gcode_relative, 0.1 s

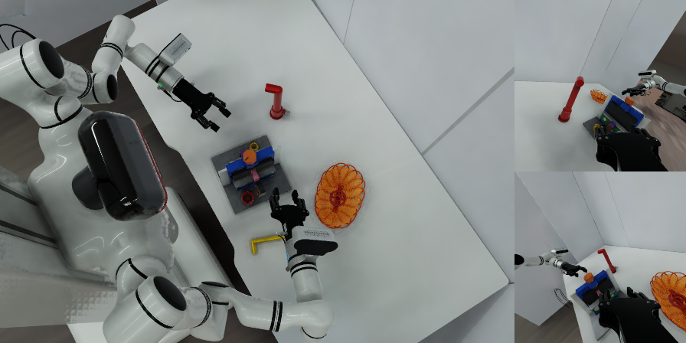R 329 -109 160, 30 86 -41, 78 -47 -40, 44. L 288 155 126, 39 -87 -29, -77 -48 42, 55. Camera 144 -314 1347, 13 24 -96, 87 -49 -1

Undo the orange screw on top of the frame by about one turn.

T1 G91 G1 X-1.4 Y3.7 Z2.5 A-1.6 B2.4 C-2.7 S42.7
